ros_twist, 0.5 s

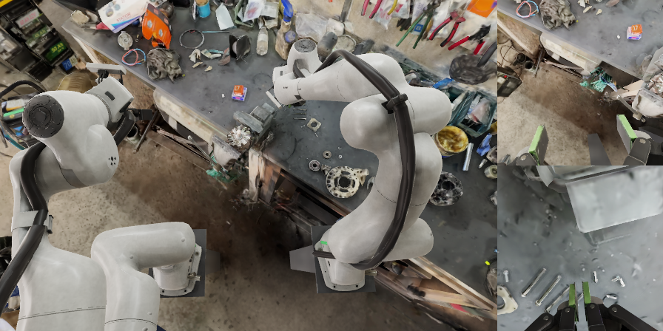R 593 -158 45, 0 0 -100, 76 65 0, 10. L 354 354 401, 50 -1 -87, -2 -100 0, 87. Camera -45 32 1088, 33 0 -94, -3 -100 -1

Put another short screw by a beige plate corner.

right_twist: {linear: {x: 0.029, y: 0.019, z: 0.000}, angular: {x: 0.00, y: 0.00, z: 0.08}}
right_gripper: {position: 0.010}
left_twist: {linear: {x: 0.000, y: 0.000, z: 0.000}, angular: {x: 0.00, y: 0.00, z: 0.00}}
left_gripper: {position: 0.087}
